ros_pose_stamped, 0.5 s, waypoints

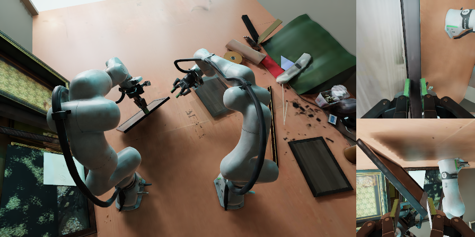R 540 34 178, -57 71 -41, -79 -61 4, 50. L 376 206 223, -54 -50 -68, -47 -49 74, 19. Camera -187 40 1168, 48 -2 -88, -1 -100 2
right_pose: {position: {x: 0.5403, y: 0.0335, z: 0.1780}, orientation: {x: -0.749, y: 0.381, z: 0.492, w: 0.225}}
right_gripper: {position: 0.0497}
left_pose: {position: {x: 0.3763, y: 0.2060, z: 0.2231}, orientation: {x: 0.846, y: -0.350, z: -0.167, w: 0.365}}
left_gripper: {position: 0.0195}

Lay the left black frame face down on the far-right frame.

right_pose: {position: {x: 0.5242, y: 0.0740, z: 0.1397}, orientation: {x: -0.683, y: 0.402, z: 0.556, w: 0.250}}
right_gripper: {position: 0.0500}
left_pose: {position: {x: 0.3808, y: 0.2346, z: 0.2692}, orientation: {x: 0.743, y: -0.356, z: -0.246, w: 0.511}}
left_gripper: {position: 0.0005}
